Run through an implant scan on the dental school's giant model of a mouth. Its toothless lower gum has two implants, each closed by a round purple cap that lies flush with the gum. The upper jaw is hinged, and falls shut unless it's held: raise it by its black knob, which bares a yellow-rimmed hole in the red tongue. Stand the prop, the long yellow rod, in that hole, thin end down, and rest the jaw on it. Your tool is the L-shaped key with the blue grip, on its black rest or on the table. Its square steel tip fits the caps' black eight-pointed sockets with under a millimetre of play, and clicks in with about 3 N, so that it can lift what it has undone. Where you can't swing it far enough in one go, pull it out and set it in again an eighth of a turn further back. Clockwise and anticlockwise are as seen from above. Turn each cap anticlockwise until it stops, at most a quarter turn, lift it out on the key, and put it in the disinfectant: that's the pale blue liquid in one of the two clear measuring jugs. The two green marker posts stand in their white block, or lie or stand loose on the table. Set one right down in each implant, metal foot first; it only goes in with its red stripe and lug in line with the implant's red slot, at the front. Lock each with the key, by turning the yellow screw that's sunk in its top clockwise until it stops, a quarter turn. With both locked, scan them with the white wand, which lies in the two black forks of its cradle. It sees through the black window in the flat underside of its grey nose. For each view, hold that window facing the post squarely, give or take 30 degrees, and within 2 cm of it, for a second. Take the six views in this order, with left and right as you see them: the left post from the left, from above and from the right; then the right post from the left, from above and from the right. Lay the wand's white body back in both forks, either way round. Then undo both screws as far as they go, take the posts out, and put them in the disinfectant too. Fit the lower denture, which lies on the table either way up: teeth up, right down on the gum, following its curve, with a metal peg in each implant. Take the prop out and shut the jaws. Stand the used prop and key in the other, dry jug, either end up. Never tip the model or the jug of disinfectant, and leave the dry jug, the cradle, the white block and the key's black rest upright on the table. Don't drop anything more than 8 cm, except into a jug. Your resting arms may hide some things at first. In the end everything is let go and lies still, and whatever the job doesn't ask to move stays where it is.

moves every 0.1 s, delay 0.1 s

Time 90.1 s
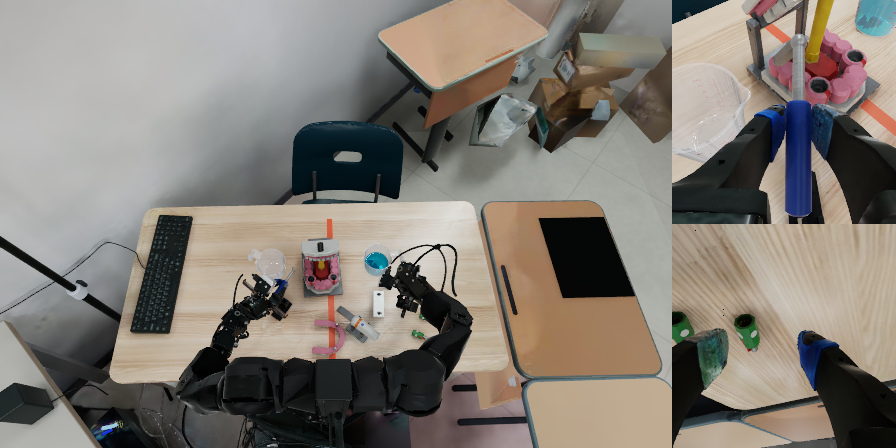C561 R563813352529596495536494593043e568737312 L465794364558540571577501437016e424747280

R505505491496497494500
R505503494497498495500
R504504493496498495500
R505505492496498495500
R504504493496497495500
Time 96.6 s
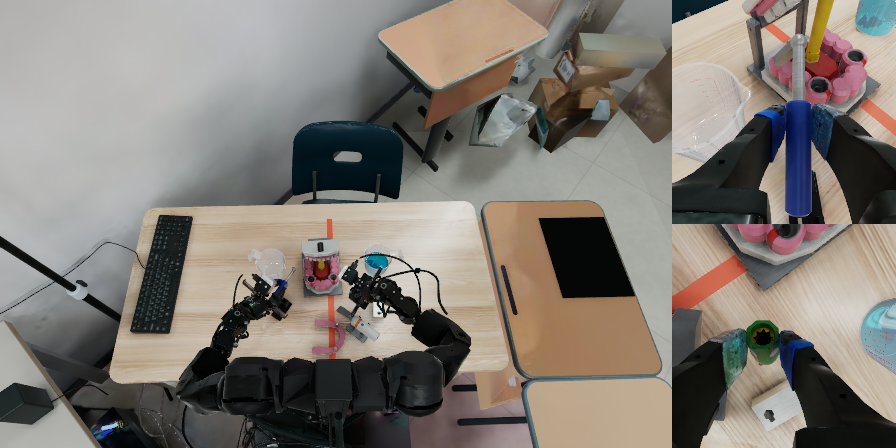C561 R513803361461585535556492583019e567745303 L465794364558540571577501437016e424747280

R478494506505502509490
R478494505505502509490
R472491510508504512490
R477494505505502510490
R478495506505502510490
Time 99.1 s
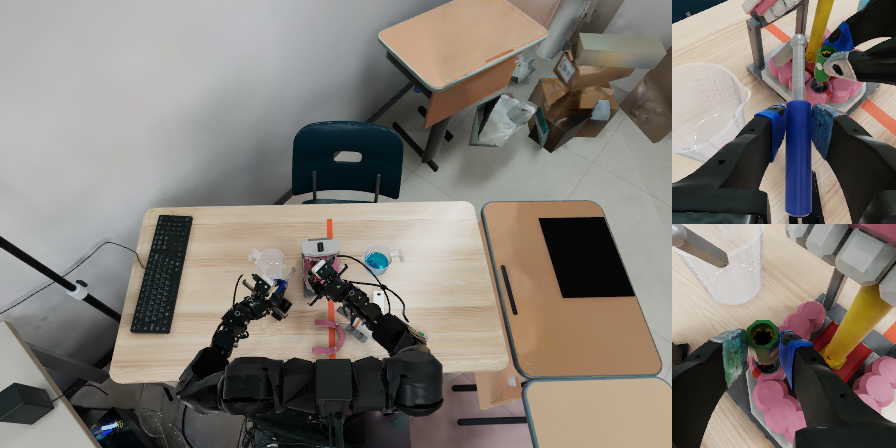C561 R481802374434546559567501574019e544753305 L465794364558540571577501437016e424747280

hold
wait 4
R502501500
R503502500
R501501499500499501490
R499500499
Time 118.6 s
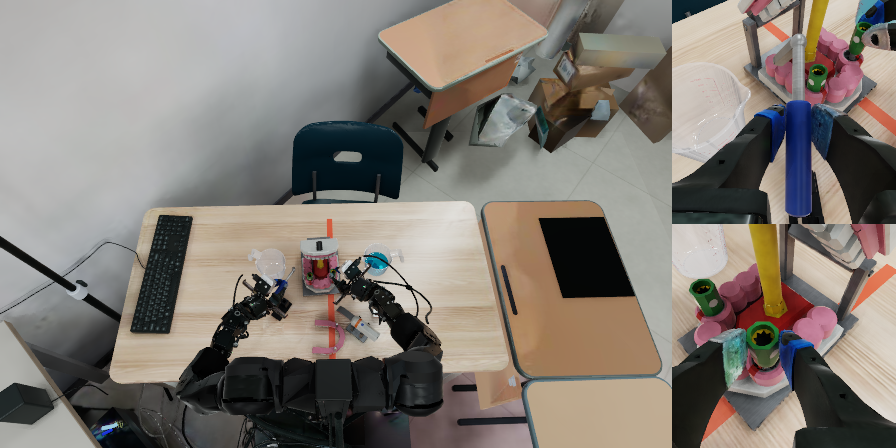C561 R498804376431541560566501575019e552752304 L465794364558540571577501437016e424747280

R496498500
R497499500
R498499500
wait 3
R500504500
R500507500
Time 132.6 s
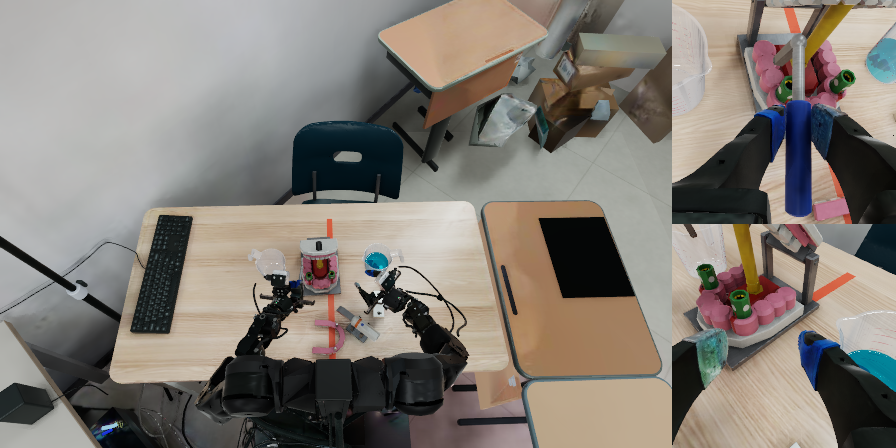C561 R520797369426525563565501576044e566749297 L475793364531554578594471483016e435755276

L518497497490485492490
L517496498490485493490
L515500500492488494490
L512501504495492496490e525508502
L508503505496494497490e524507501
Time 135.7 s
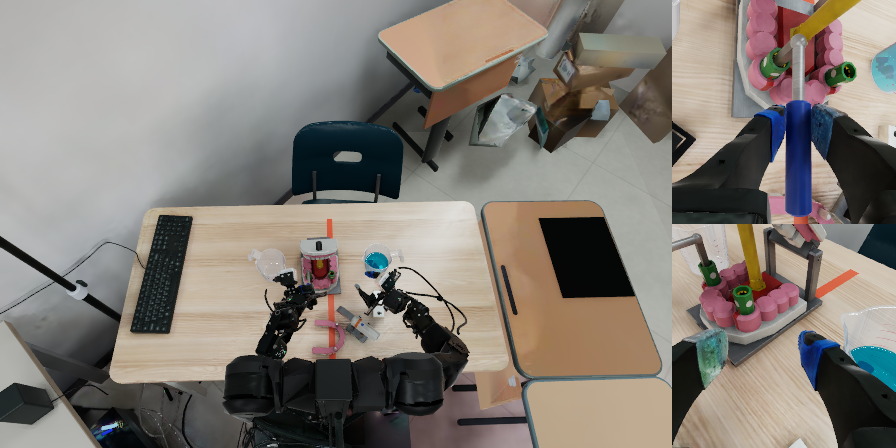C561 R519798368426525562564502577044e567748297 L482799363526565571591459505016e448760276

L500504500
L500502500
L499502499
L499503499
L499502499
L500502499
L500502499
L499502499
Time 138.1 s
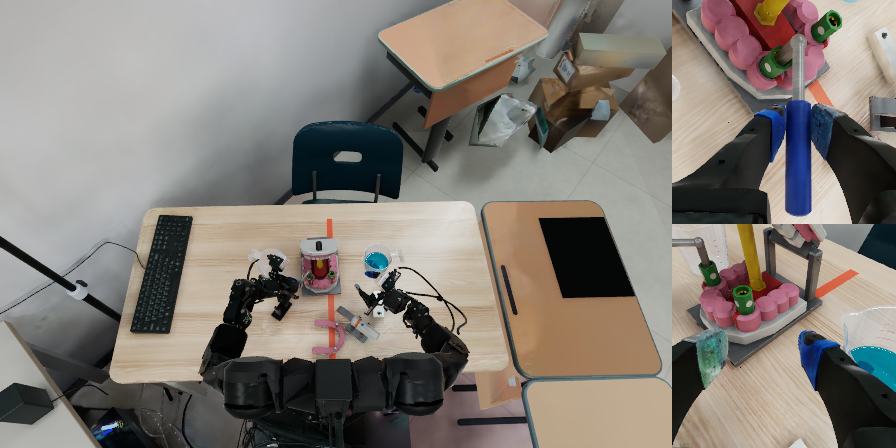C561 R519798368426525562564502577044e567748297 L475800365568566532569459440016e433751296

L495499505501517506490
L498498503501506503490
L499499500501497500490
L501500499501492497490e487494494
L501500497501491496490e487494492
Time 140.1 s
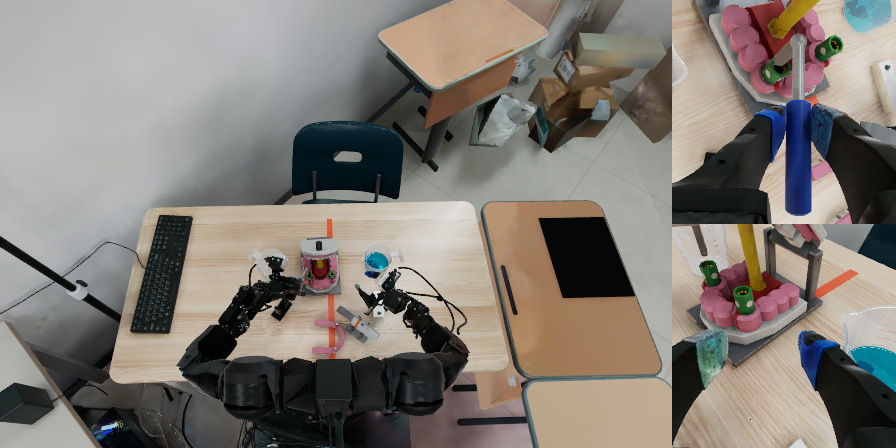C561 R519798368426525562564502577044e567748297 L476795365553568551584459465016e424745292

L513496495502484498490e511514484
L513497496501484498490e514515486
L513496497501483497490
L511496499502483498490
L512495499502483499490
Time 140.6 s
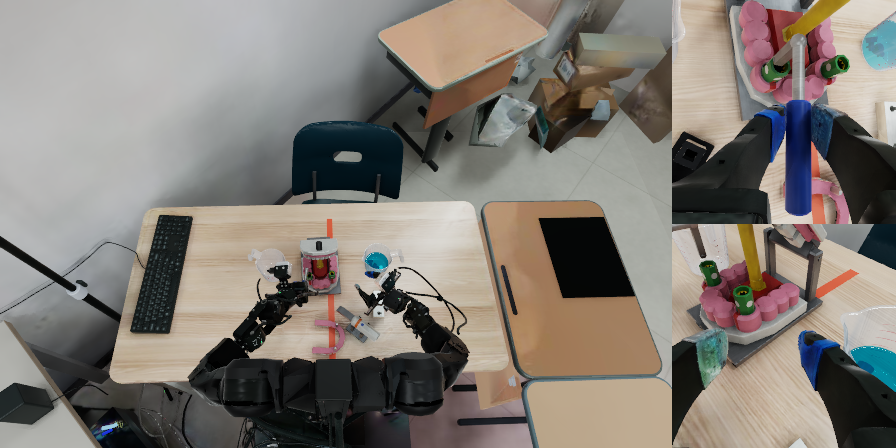C561 R519798368426525562564502577044e567748297 L480795363533567566591460496016e430751286

L511496499502484499490
L512496500502486498490
L506499500501496498490
L502501501501505499490e504503493
L495502502502509501490e498500493
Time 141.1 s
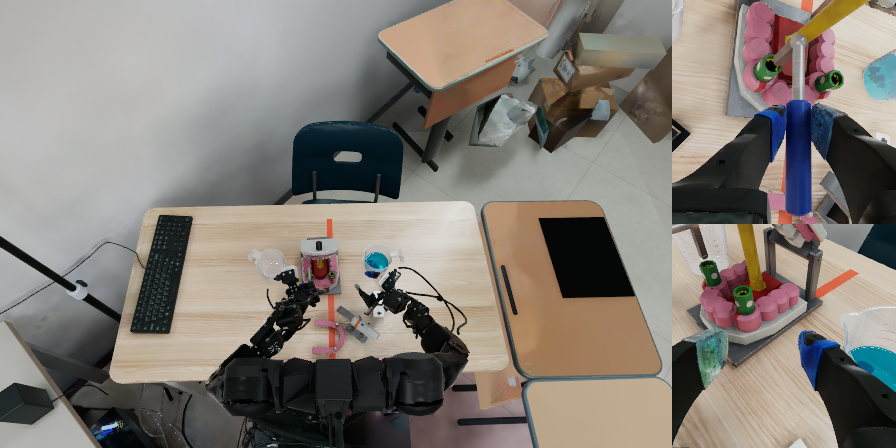C561 R519798368426525562564502577044e567748297 L483795363524567570591459508016e437756284

L495502501502506500490
L498500500501503500490
hold
L500497501
L501497502
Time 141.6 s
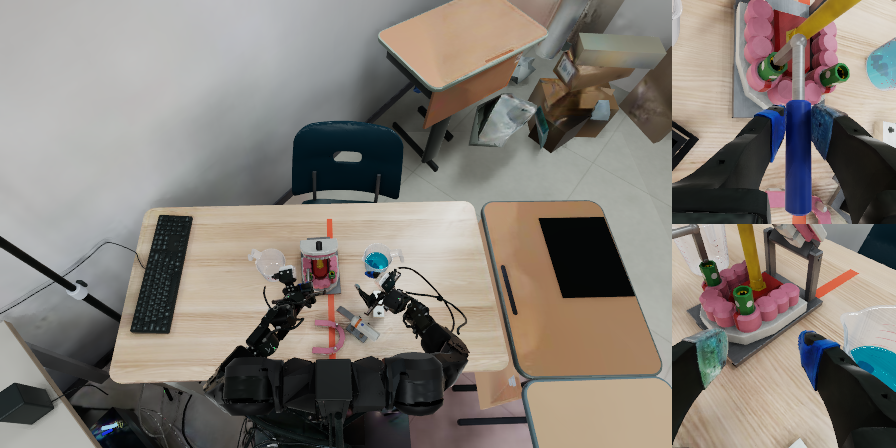C561 R519798368426525562564502577044e567748297 L482796363527567569591459504016e436756283

L500497502
L500498501
L500498501
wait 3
L501501499
L502503497500501500490
L502506497
L502508498
L501506499
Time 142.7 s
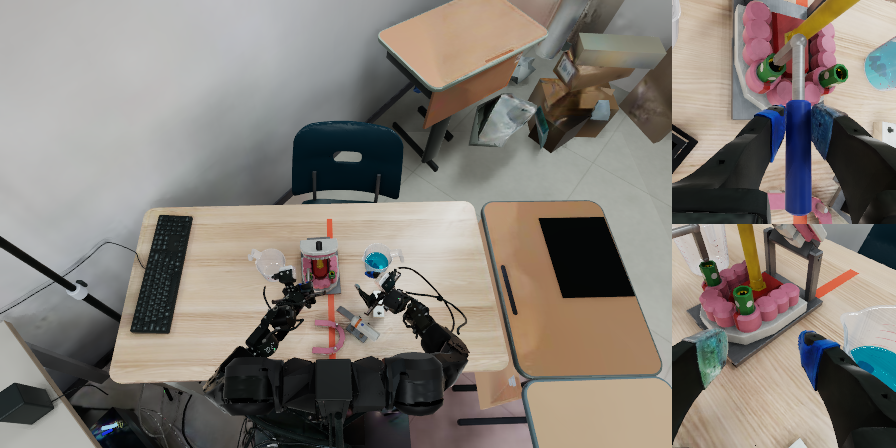C561 R519798368426525562564502577044e567748297 L481797363527566570591459503016e436756283

L502503499
L502501499
L502501499
L502500499
L502500499
L502501499
hold
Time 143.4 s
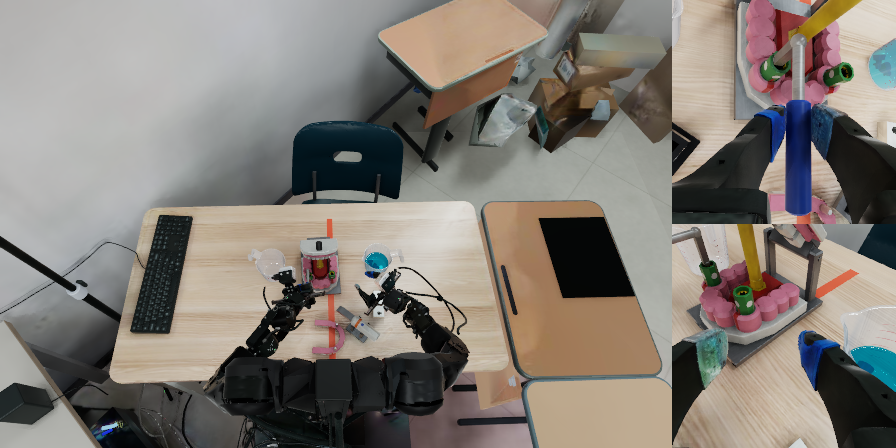C561 R519798368426525562564502577044e567748297 L482798363528566570591459503016e437756283

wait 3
L499500500
L498500501
L499501501500499499490
L499503501
L499505500
L498505498
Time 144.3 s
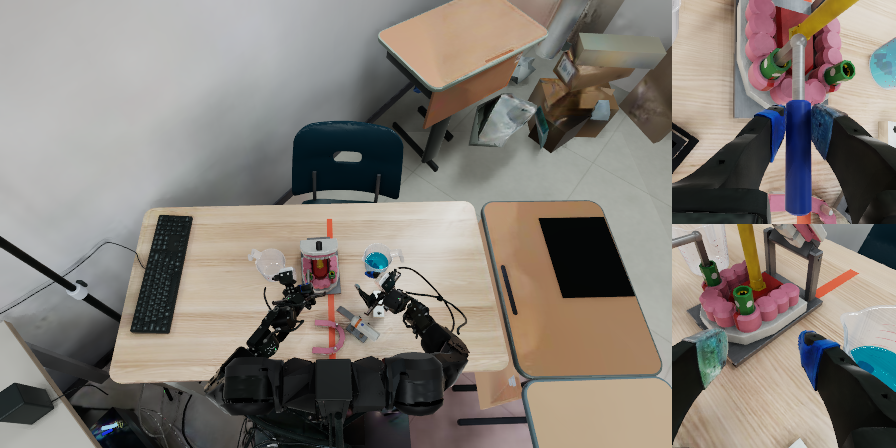C561 R519798368426525562564502577044e567748297 L482799363528566570591459503016e437756282

L499505498
L500506499500500500490e506503496
L500505499e506503496
L499504498
L499504498
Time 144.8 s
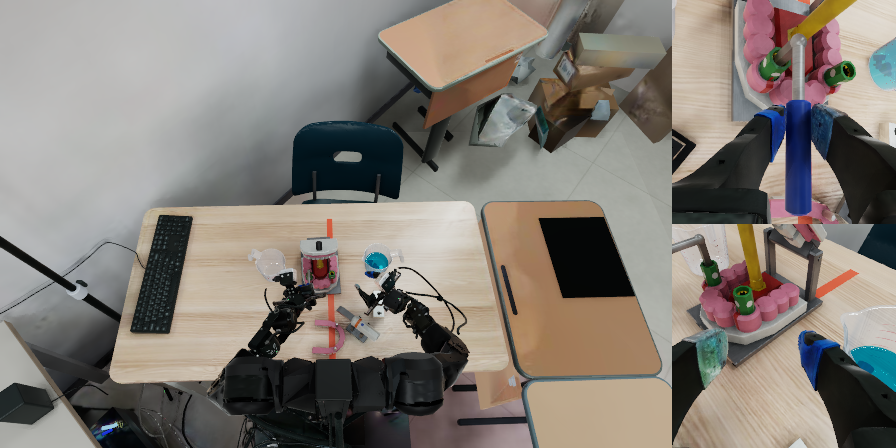C561 R519798368426525562564502577044e567748297 L482800363528564571591458502016e439757281

L499503498
L499503498
L499503498
L499503498
L499503498
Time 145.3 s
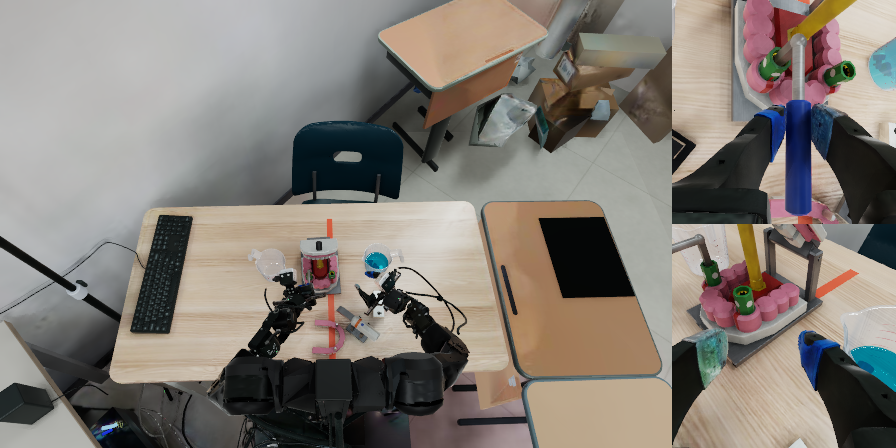C561 R519798368426525562564502577044e567748297 L482800363528564571591458501016e439757281

L499501498
L499500498
L500502498
L500504498
L500504498
L500503498
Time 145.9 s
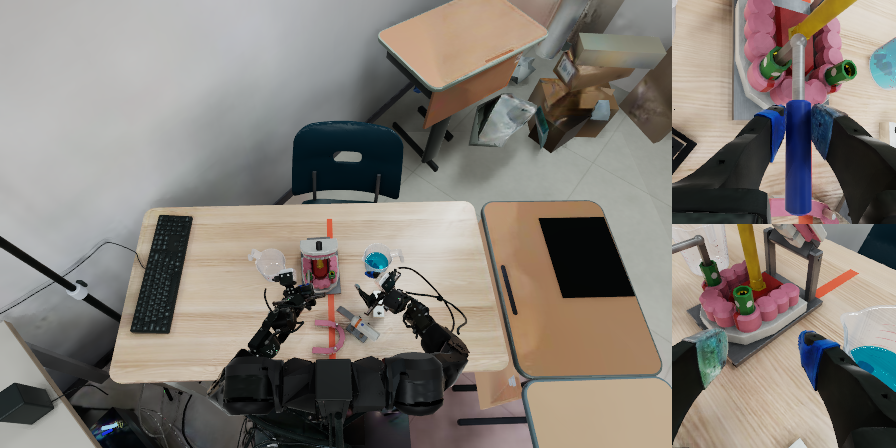C561 R519798368426525562564502577044e567748297 L482800363528565571591458502016e438757281

hold
hold
L498499501500504500490
L496497503499509501490
L494498503499513501490
L494499502499514501490
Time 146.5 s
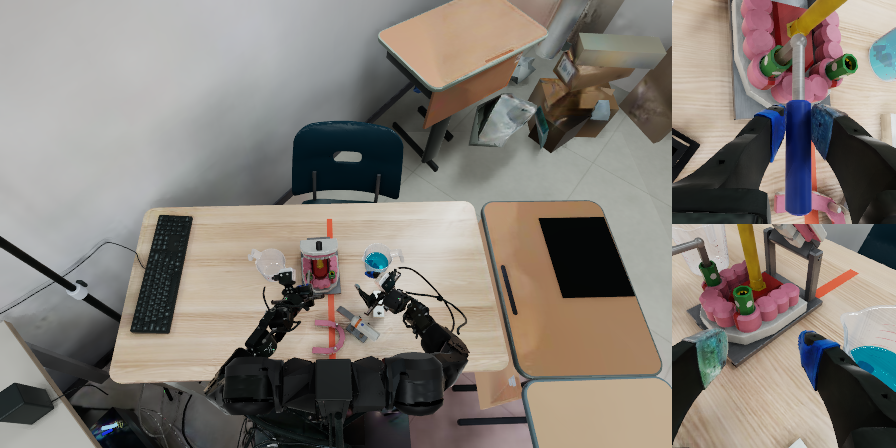C561 R519798368426525562564502577044e567748297 L481800363535566567591459493016e436755283

L493499502500516501490
L492499502500519501490
L491499503500520500490
L491499504500519500490
L492498505500519501490
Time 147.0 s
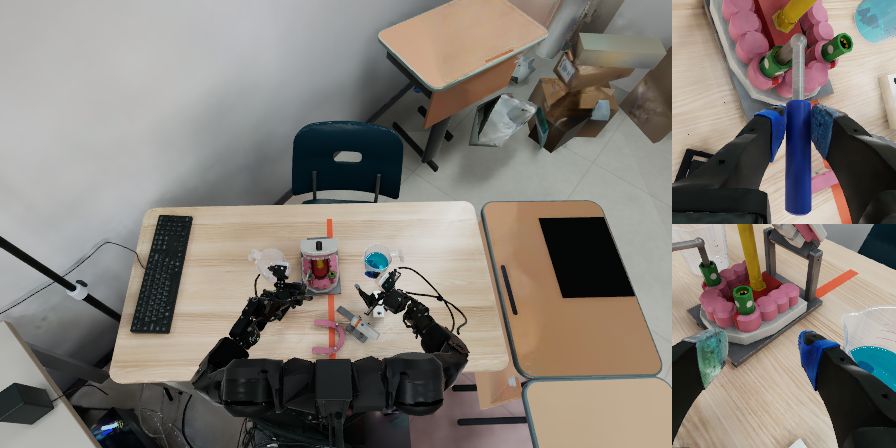C561 R519798368426525562564502577044e567748297 L478800364554565553584458466016e430751288

L492498505501520501490
L492499505501520501490
L493498506500520501490
L494498507500520503490
L494498507501519505490
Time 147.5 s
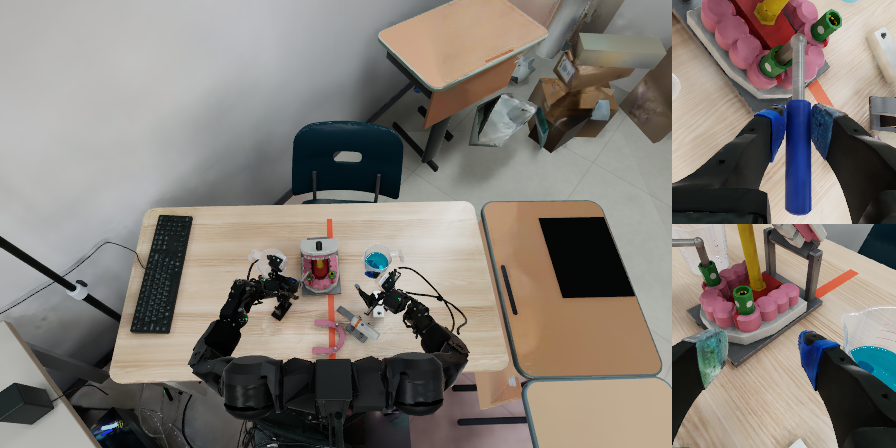C561 R519798368426525562564502577044e567748297 L475800365567566535571458443016e429747297

L495498507502518506490
L496498507502517506490
L497498503502507503490
L498498501501498501490
L501498500500492498490e490494496
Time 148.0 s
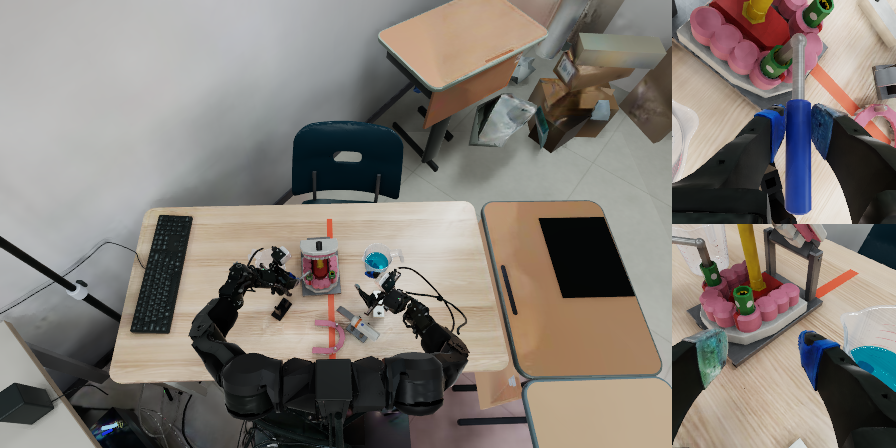C561 R519798368426525562564502577044e567748297 L474800366569569522560462430016e428739308

L501499499500490497490e490497493
L500499499501496499490
L501498501
L503496502
L504495502
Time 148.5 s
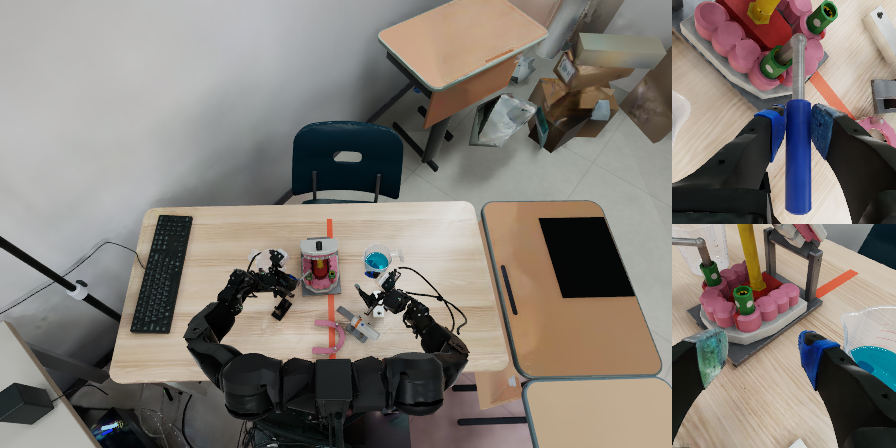C561 R519798368426525562564502577044e567748297 L474800366569567528565460435016e426739306

L503493503
L503491504
L502488503
L501486503
L499483503e495499495
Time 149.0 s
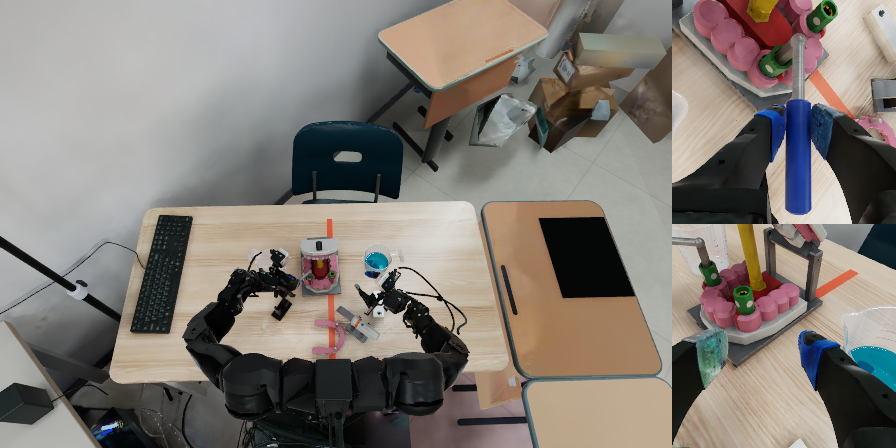C561 R519798368426525562564502577044e567748297 L474799365567569527567461437016e425738305

L499480503502501498490e494499494
L500482505503500497490
L501492502
L501496501
L501496501
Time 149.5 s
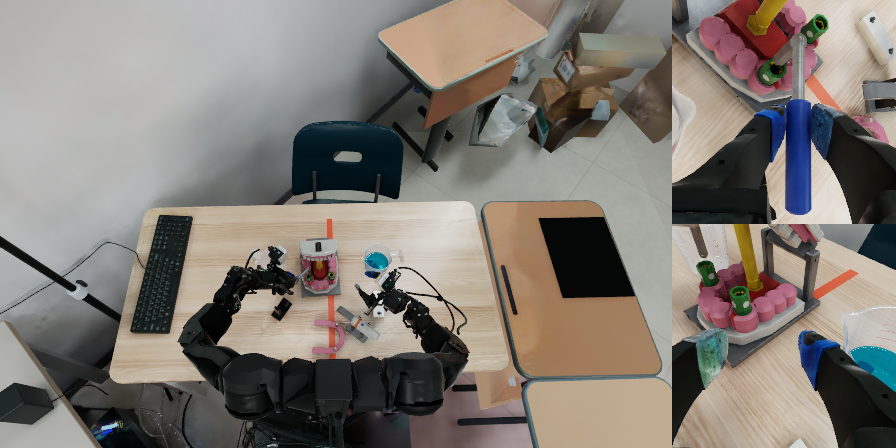C561 R519798368426525562564502577044e567748297 L474795366568568527566461436016e424738304

L501496502
L501495502
L501496502
L501497502
L500498502
hold
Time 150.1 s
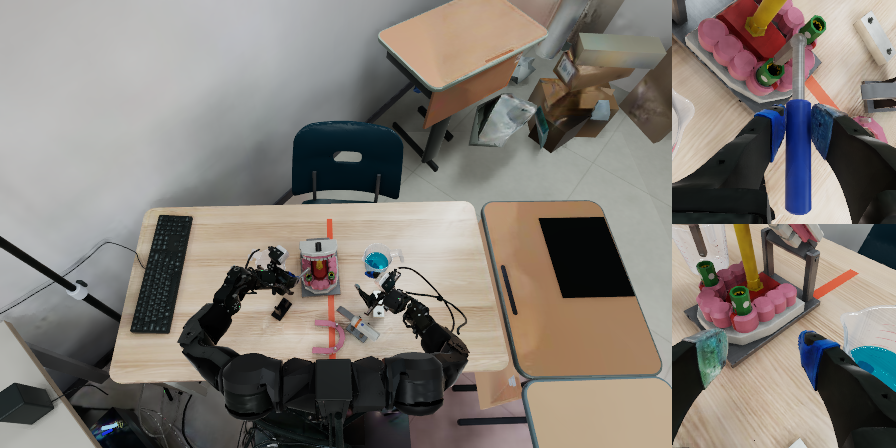C561 R519798368426525562564502577044e567748297 L474794366568568528565461435016e424738303

hold
L513496498500493499490
L525493495500486499490
L537491489500484498490
L540492486499483498490
L527494490500490499490e508516488
L528495489500491498490e513519489
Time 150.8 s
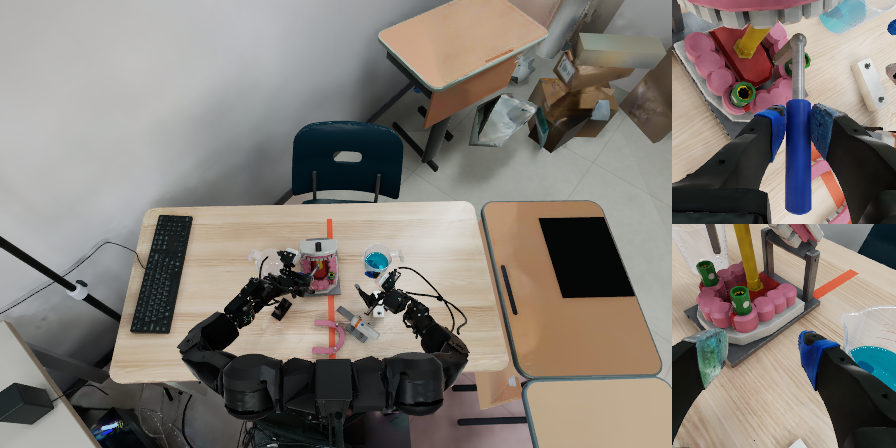C561 R519798368426525562564502577044e567748297 L488790364559567545579461453016e425742299

L526496492499484498490
L525497490498490498490
L523499491499490498490
L517502496500484500490
L516502493499490498490
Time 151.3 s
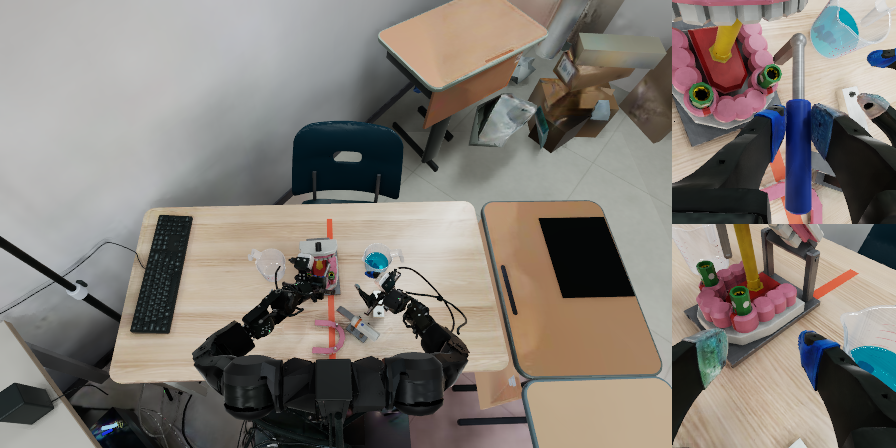C561 R519798368426525562564502577044e567748297 L495789364545566560589461477016e432749297

L513504494499490498490
L505508501499483500490
L509510499498481499490e533521483
L508511499499482499490e535520480
L505510496497487498490
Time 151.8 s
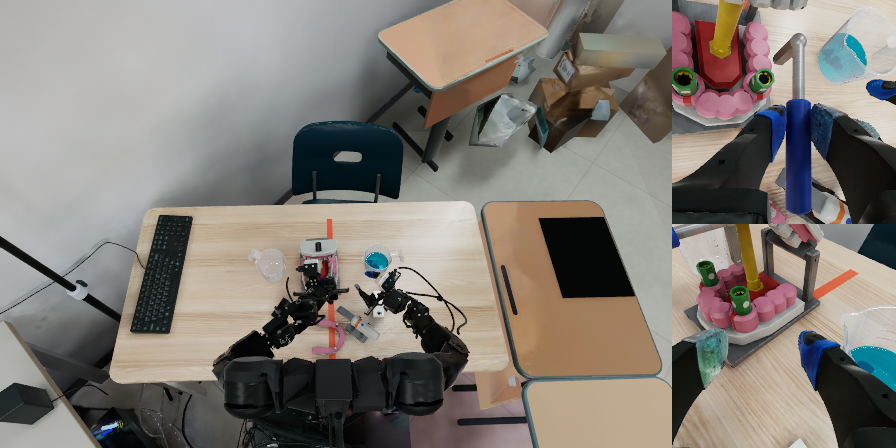C561 R519798368426525562564502577044e567748297 L500791365529565570591460499016e443756292

L503510496497489499490
L502508500499488499490
L505511496497488497490
L501510496498499498490
L497507498499510499490
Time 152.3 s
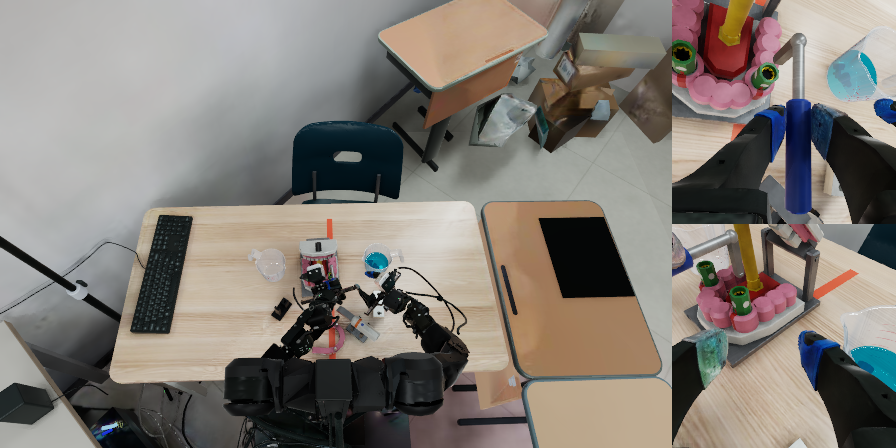C561 R519798368426525562564502577044e567748297 L501794364521565573590457512016e455761285

L494505499500508501490
L496502500e501501496
L502499501e506501496
L503500499
L502502497
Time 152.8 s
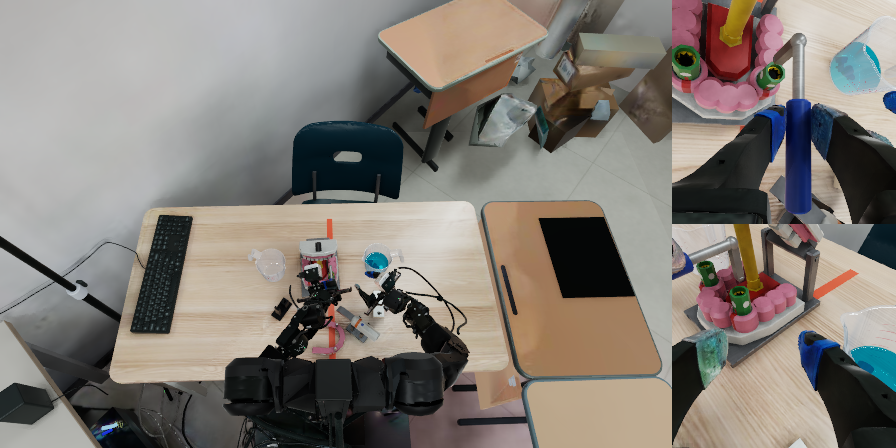C561 R519798368426525562564502577044e567748297 L499795365525565572591459506016e453761284

L502501497
L501502498
hold
hold
hold
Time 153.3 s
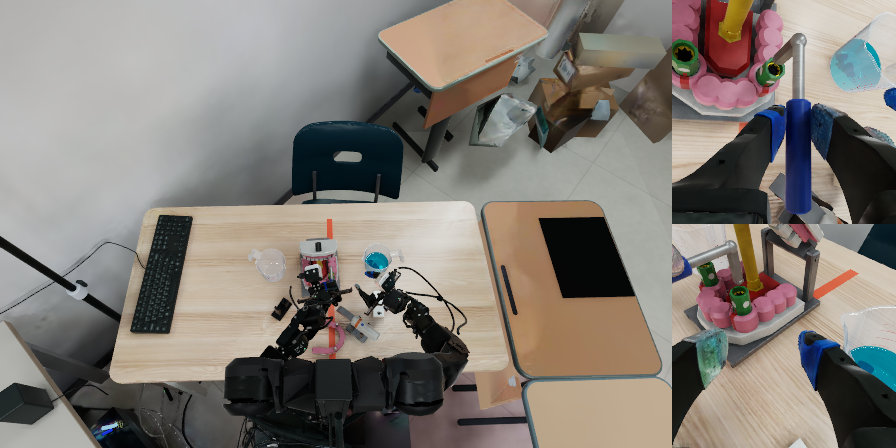C561 R519798368426525562564502577044e567748297 L500796364525565571591458506016e454761284

hold
L501502498499501500490
L501505496
L500505497
L499503498
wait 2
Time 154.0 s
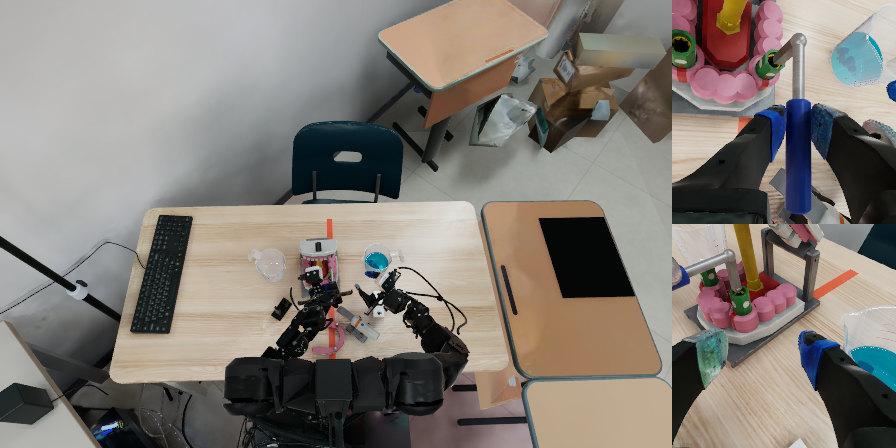C561 R519798368426525562564502577044e567748297 L500797363526566571591458506016e454761283

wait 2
L498499501
L498498502500500499490
L499499501
L499501501
L499503500e507501495
L499505500e508501495
L500505499
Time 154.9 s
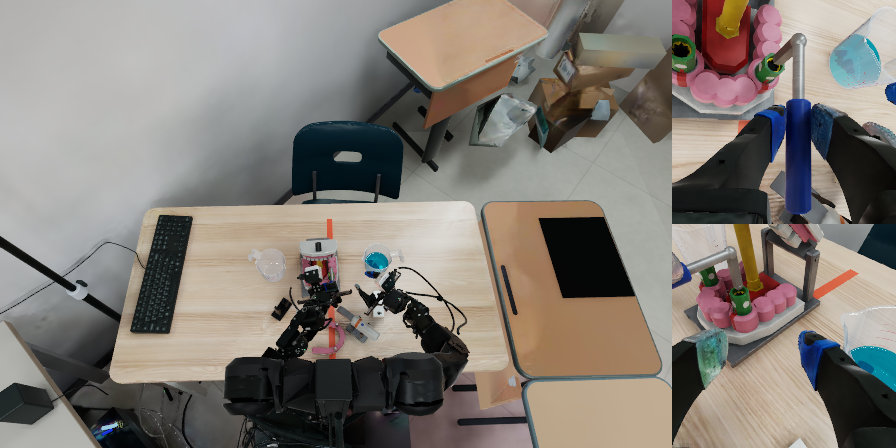C561 R519798368426525562564502577044e567748297 L500797363527565571590457505016e454761282

L500503499
hold
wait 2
L500502501
L500504501
L499506499
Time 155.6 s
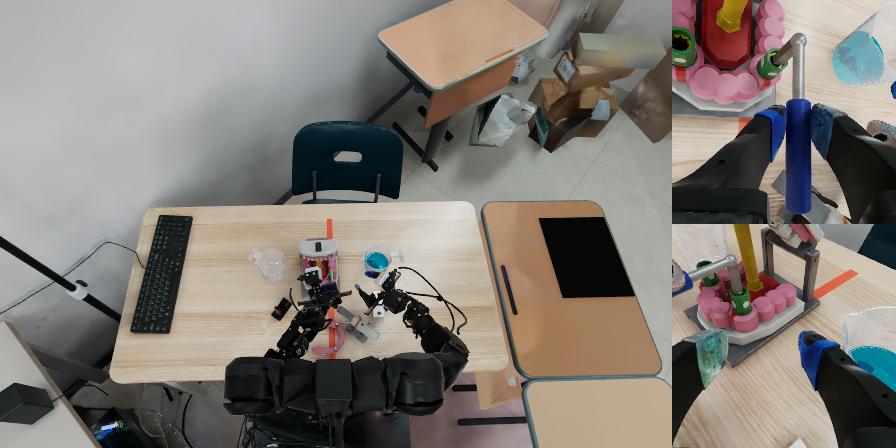C561 R519798368426525562564502577044e567748297 L500799363527566571590457505016e455761282

L498505497
L499505498
L500504500
L500504500
L500503500
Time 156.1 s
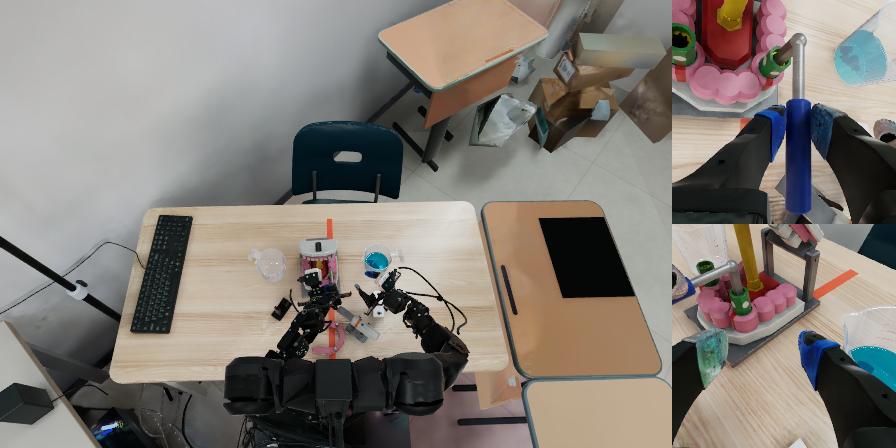C561 R519798368426525562564502577044e567748297 L500800363527564572590457505016e456761281

L499503499
L499503499
L499503499
L499503499
L500502499
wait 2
